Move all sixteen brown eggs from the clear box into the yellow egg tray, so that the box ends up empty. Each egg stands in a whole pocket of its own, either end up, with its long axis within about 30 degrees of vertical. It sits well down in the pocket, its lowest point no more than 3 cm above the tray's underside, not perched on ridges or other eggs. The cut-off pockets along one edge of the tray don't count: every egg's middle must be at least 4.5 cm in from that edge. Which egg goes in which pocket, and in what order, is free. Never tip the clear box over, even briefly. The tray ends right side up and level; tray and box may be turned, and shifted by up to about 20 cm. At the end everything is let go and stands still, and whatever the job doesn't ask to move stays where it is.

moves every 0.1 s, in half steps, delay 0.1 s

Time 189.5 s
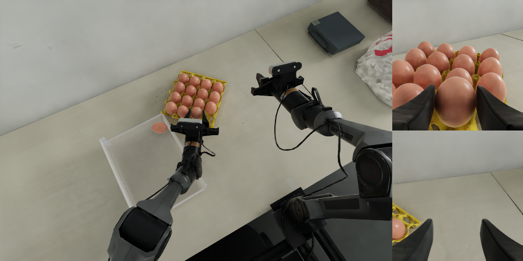C568 R557646365477542588597500526049 L501670343508521597600500492042

L495508502
L495508502
L495510502
L495510502
L495508502
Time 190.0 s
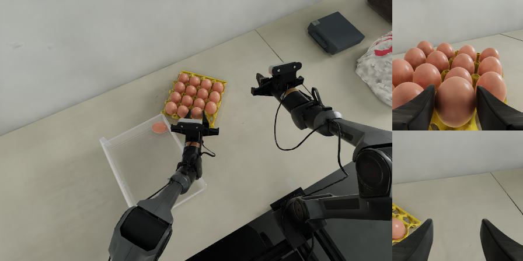C568 R557646365477542588597500526049 L501671343508521598600499492042

L495506502
L496504500
hold
hold
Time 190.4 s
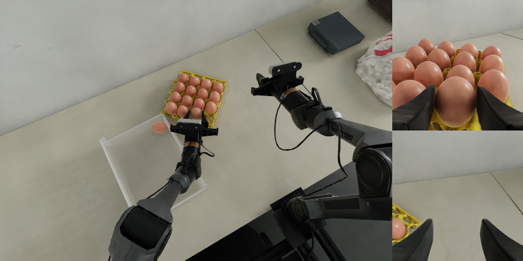C568 R557646365477542588597500526049 L500671343508521597600499492042

hold
L497504501
L493508501
L493508501
L496504500
hold
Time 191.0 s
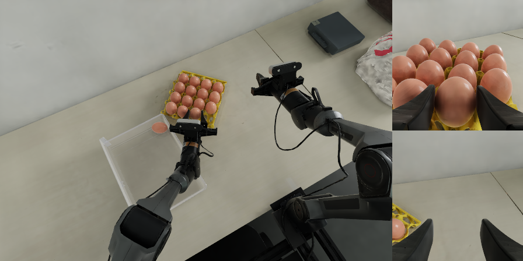C568 R557646365477542588597500526049 L499672344508521597600499492042

hold
hold
L500502500500500500514
L500502500500500500507
hold
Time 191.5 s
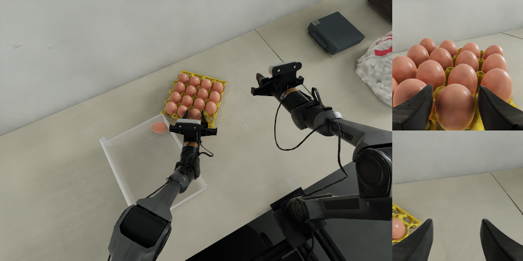C568 R557646365477542588597500526049 L499672344508521598600499492049

hold
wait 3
L500488500
L500472500503500497500
L484448493495500482500
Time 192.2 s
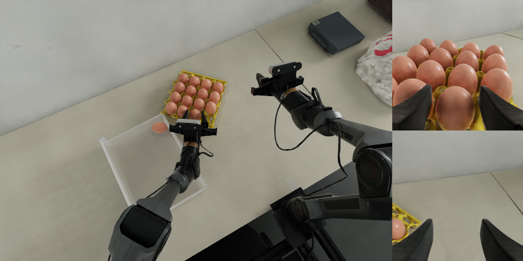C568 R557646365477542588597500526049 L499672344508520598600499492049

L468428483484498468500
L448444474460492438500
L439472470438488415500
L439500466424478402500
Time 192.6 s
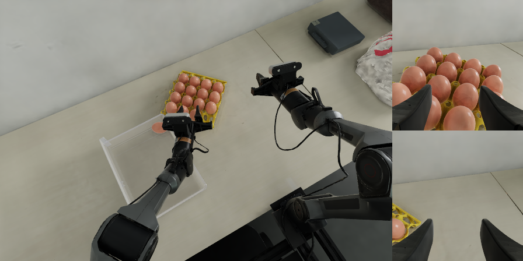C568 R557646365477542588597500526049 L494661342510529595597476497049

L441516460415472400500
L451518458417466408500
L470508469441474436500
L468500473440466438500
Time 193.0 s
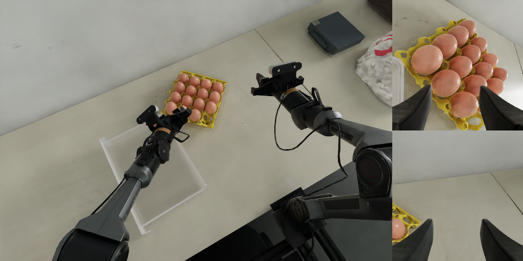C568 R557646365477542588597500526049 L483663337518560578569436533049

L459500470432456436500
L453500463420446429500
L440504458422442439500
L435514453427444452500
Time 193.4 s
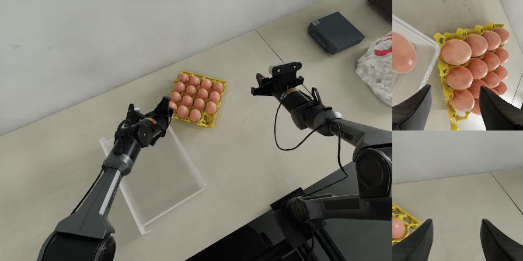C568 R557646365477542588597500526049 L475662334525577559530436571049

L449518457447462472500
L459516464465476486500
L480510476483490494500
L495506487492498499500
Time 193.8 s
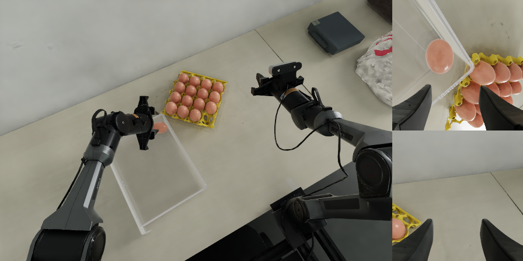C568 R557646365477542588597500526049 L465664329526587543501455590049

L504502491
L505502489
L507502490
L507502490
L506502492
L505502494
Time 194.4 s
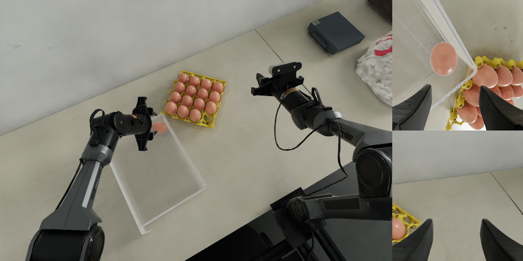C568 R557646365477542588597500526049 L465664328526587541500457590049

L504500495
L503500497
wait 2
L508512506
L511526514500500504500
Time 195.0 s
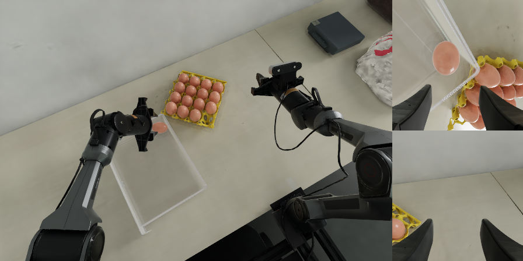C568 R557646365477542588597500526049 L465664328526588540501458591049

L513558519499498506500
L511582525502496510500
L505582524504494506500
L502574521505496504500
